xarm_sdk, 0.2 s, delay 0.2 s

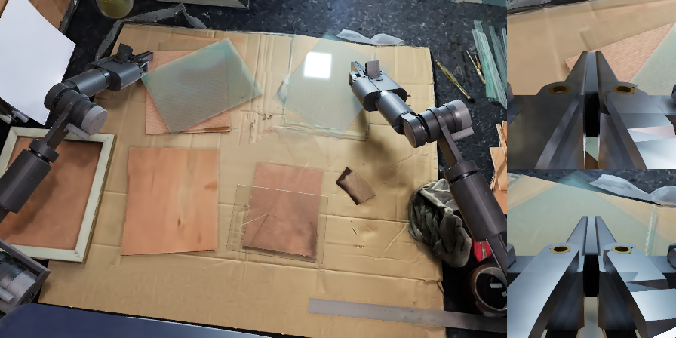R 790 -187 61, 81 25 -53, 30 -95 0, 0. L 769 319 37, 79 -20 -57, -25 -97 0, 0. Camera 49 -49 975, 43 6 -90, 14 -99 0
right.set_servo_cartesian([790.4, -186.5, 60.7, 179.8, -58.1, 17.5])
right.set_gripper_position(0)
left.set_servo_cartesian([768.6, 319.3, 37.4, -179.7, -55.0, -14.8])
left.set_gripper_position(0)

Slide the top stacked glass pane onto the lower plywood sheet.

right.set_servo_cartesian([790.5, -186.5, 60.8, 179.9, -58.2, 17.5])
left.set_servo_cartesian([764.0, 299.3, 43.8, -179.2, -55.3, -15.6])
left.set_gripper_position(136)
